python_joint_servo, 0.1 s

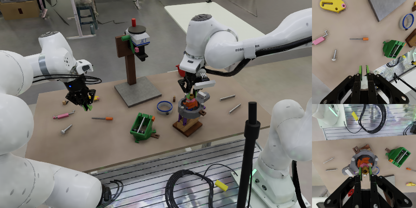R joints 63 -28 -19 -138 -9 111 -127, 299 -134 204, 0 -1 -100, 1 100 -1, 26. L joints -32 -28 22 -143 -1 116 9, 387 314 167, -8 -19 -98, -34 -92 21, 18. Camera -397 231 834, 72 -21 -66, -28 -96 0
right.servo_j([1.108, -0.484, -0.326, -2.410, -0.164, 1.935, -2.216])
right.gripper.move(0.026)
left.servo_j([-0.566, -0.485, 0.388, -2.496, -0.019, 2.028, 0.152])
left.gripper.move(0.018)

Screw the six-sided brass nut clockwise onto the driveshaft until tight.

right.servo_j([1.106, -0.481, -0.326, -2.411, -0.164, 1.939, -2.219])
right.gripper.move(0.039)
